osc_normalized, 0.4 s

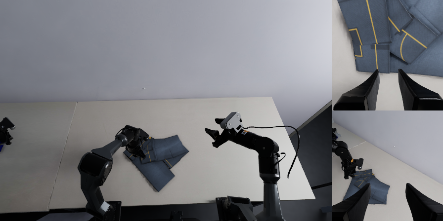R 267 -188 391, 65 59 -49, 67 -74 -1, 60. L 285 176 70, -3 1 -100, -67 -74 1, 31. Camera -109 21 1079, 56 -2 -83, -3 -100 0

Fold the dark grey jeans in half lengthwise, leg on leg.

[0.000, -0.003, 0.000, 0.000, 0.000, 0.000, -0.21, -0.003, 0.005, -0.029, 0.000, 0.000, 0.000, 0.40]
